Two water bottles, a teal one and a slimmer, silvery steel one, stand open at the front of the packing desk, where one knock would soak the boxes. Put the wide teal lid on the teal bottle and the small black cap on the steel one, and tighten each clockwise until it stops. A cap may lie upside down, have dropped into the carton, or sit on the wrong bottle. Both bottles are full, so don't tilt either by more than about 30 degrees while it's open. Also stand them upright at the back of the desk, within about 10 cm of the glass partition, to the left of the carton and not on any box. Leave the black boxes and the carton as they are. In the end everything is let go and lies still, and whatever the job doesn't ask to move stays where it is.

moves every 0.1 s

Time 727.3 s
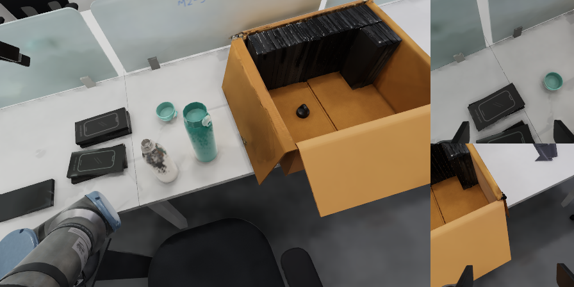C562 R643585299510586550598500480087 L378590353509588547598500481088

R492501501502503502500 L505506503499502500500
R484502503504506504500 L509512505498505500500
R464504506508513509500 L520527512495511501500
R447506509512519514500 L530541517492516502500
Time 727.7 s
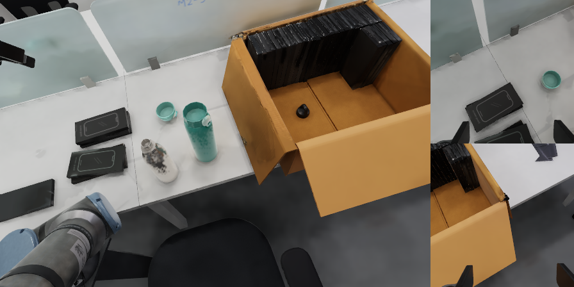C562 R639586299510585552597504475087 L381593355511589545597500477088

R424509513517526522500 L543557525488523504500
R409511515520531528500 L553570530486528505500
R422509513518526524500 L544558524489523505500
R412510514519527530500 L548564526488526506500
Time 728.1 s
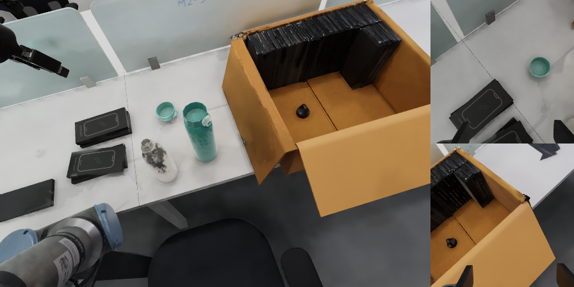C562 R621588303508579561586525456087 L391607361515593533591500459088

R403511515521529534500 L552568528488527507500
R391512517522531541500 L557576532487531509500
R382513518523532546500 L562583535486533510500
R373513519523532552500 L565587536486535512500
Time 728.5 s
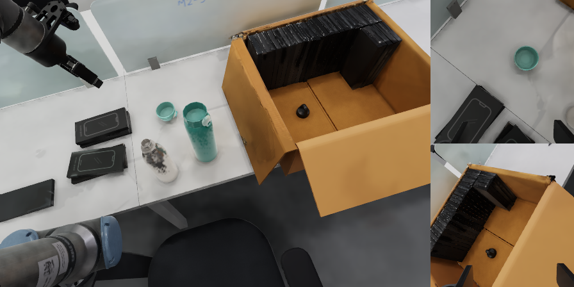C562 R599591307503569572564554445087 L404624368515597519578500438088

R366514519523531558500 L567587538487536513500
R360514520522530563500 L567588538488536514500
R357515519520528567500 L567589538489536515500
R358515518517524569500 L558587533491531513500
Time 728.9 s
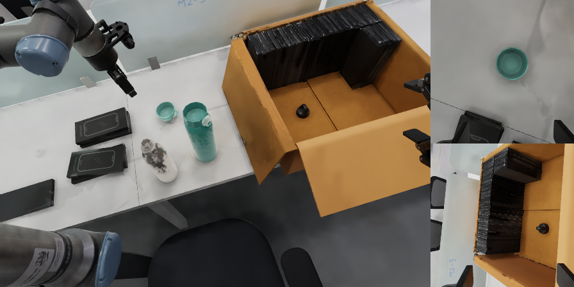C562 R568594313493553584517584448087 L420645377508600505557500418088

R365516516515520568500 L548584527493526511500
R370516516511516568500 L533571519496518508500
R374516516509513568500 L521558512497511505500
R376517517507510569500 L512539506499506503500
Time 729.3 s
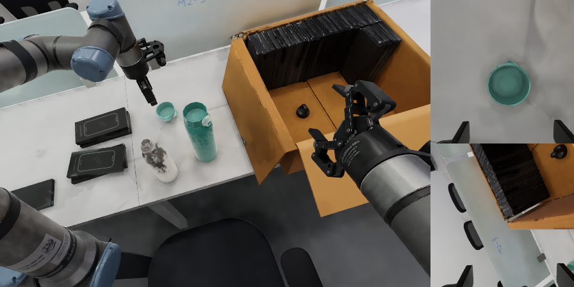C562 R536597317481536591463583460087 L429663382501600500542500409088

R374517518505507571500 L506524503499503501500
R371517518503504574500 L503514500
R367518519501502577500 L501508500
R373519518499499575500 L501504500
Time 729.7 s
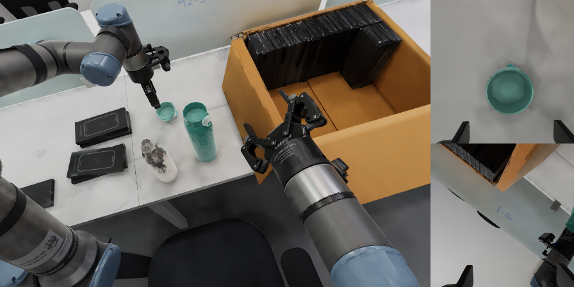C562 R509599322471520594424555465087 L430667383500600500540500408088

R380519517498497571500 L501503500
R404517514497496558500
R428514511498496544500
R455510507498497528500
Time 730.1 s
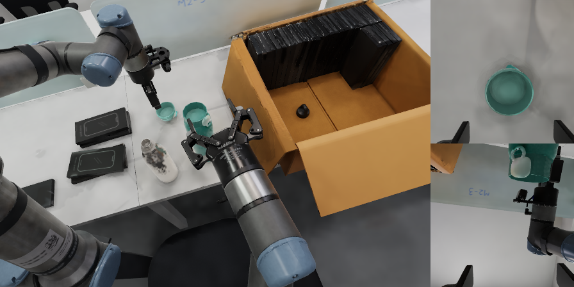C562 R484603325462504592408510462087 L430667383500600499540499408088

R474506504499498516500
R486503503500498508500
R493502502500499504500
R497501501
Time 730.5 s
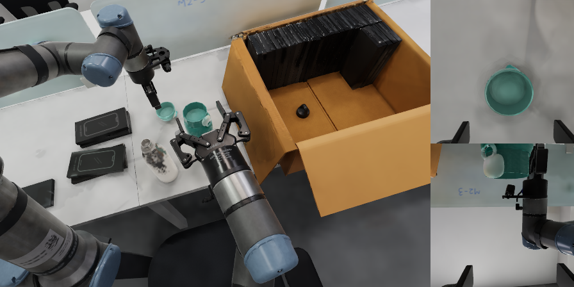C562 R479604326461500592408501461087 L430668383500600499540499408088

hold
hold
hold
hold
